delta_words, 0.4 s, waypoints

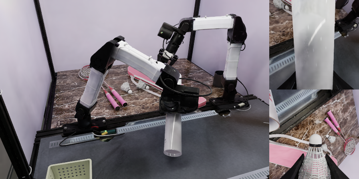R 146 410 976, -41 90 -10, -87 -36 35, 50. L 171 493 706, 26 74 62, 96 -17 -21, 62. Camera 618, 0 49 87, 100 0 0

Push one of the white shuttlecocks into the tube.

R right 64 up 36 near 2 tipaway 10 ccw 21 tipleft 4 close 3 L close 7
